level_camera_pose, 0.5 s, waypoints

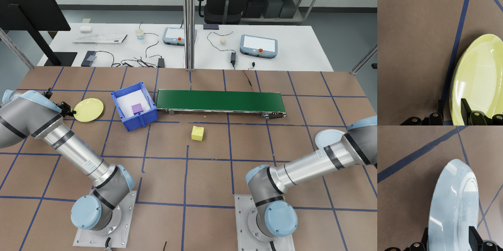R 872 963 465, -59 72 37, -61 -70 38, 50. L -731 1003 701, 62 76 20, 72 -65 24, 26. Camera 1028, -1 85 52, 100 1 0
R718741366441572537439430538050 L317751425562576520572435524026

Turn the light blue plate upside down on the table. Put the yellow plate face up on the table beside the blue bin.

R720748365443574535437433539050 L315746425562576520572435524035
